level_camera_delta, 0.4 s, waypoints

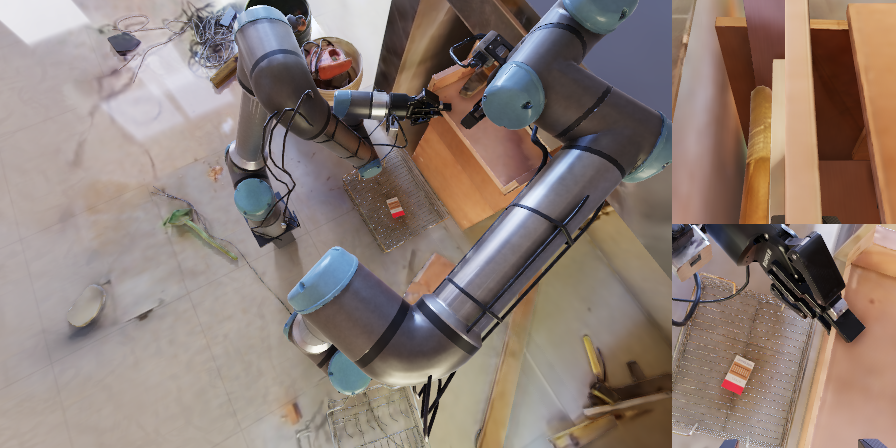R 329 548 418, 2 98 21, 71 -17 69, 63. L 326 689 538, 100 0 -6, 0 100 0, 19. Camera 1309, 1 96 27, 100 -1 0

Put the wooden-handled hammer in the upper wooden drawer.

R500500500500500500499 L593500552500500500481
